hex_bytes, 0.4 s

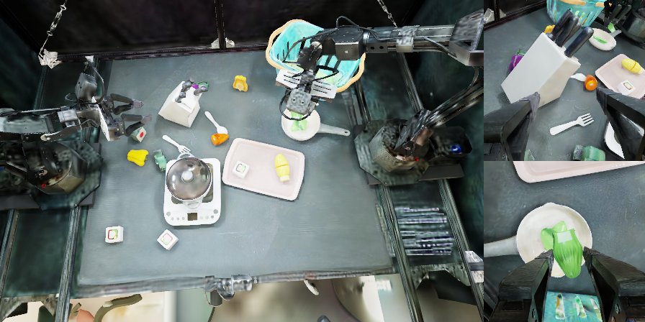R 152 714 430, -8 98 -20, -93 0 38, 32. L -264 664 398, 84 34 42, 52 -31 -79, 62. Camera 808, -1 93 36, 100 1 0

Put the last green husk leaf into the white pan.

78477AA0A8497F381AE0C800800800800800800000
